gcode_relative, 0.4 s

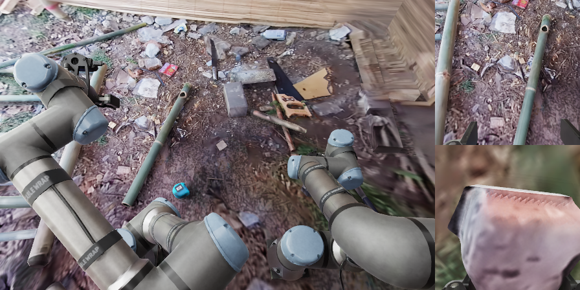R 255 -479 76, -14 -13 -98, 84 -54 -4, 79. L 376 335 469, 51 1 -86, -4 -100 -3, 87. Camera -196 -3 1070, 57 -3 -82, -3 -100 1

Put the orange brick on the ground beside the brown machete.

T1 G91 G1 X-0.1 Y0.0 Z-3.4 A0.0 B0.0 C0.0 S38.7
